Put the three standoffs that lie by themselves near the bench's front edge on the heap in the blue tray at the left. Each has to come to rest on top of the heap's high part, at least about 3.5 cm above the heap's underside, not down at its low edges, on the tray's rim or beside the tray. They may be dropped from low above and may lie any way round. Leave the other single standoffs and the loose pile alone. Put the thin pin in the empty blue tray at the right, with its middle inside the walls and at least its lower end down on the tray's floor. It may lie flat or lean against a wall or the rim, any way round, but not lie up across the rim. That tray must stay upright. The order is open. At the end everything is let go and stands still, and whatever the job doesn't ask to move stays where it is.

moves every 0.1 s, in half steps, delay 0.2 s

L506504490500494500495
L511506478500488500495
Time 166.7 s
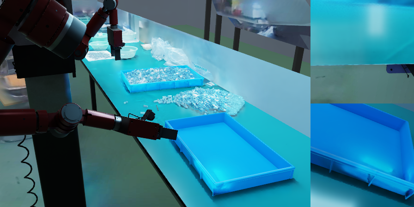C523 R510608449587537534546469417077e386575402 L448607657500600500535500406078e406586642

L524512451500484500492
L537520431500480500493
L547526409497478501491
L553528396497474501493
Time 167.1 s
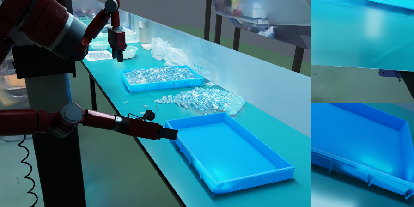C523 R510608449587537534546469417077e386575402 L452609650501600500546500411069e408587637

L554528392500474500491
L555530391500474500493
L556530389497472501492
L552528392497470501493
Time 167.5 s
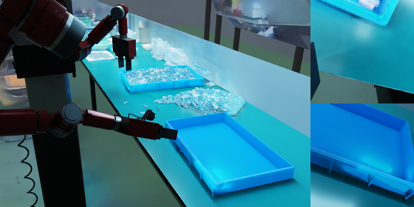C523 R510608449587537534546469417077e386575402 L464615629501600501563500423057e412587621

L552528394499472502491
L554528392499472502492
L553530394500474500491
L553532396500476500493e530462473
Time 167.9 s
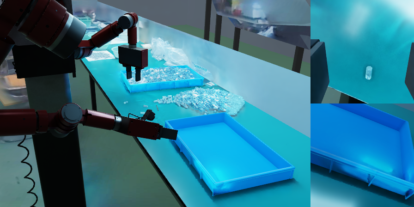C523 R510608449587537534546469417077e386575402 L478623603500600500582500443045e418581605

L545532410499478502500e532460489
L538530431502480501500
L526520452500482500500
L514510471500486500500
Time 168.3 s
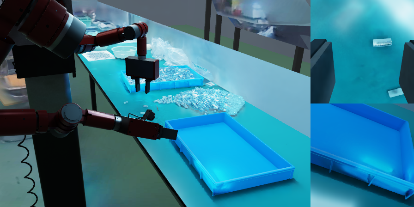C523 R510608449587537534546469417077e386575402 L488630583500600500591500459039e423573599

L505504487500494500500e512492513
Le508500518
L501502509
hold
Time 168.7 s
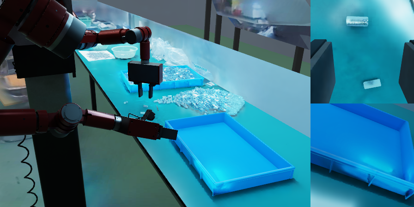C523 R510608449587537534546469417077e386575402 L490632579500600499593500464039e426570598

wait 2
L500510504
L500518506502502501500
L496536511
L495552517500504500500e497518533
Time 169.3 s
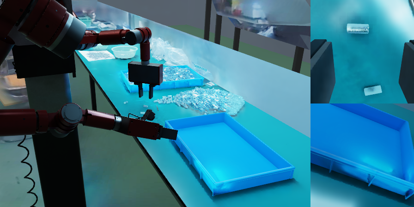C523 R510608449587537534546469417077e386575402 L490633580500600500593500464039e426570599

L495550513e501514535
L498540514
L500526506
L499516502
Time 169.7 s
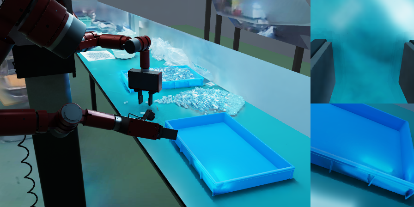C523 R510608449587537534546469417077e386575402 L490644582500600500592500462039e425572604

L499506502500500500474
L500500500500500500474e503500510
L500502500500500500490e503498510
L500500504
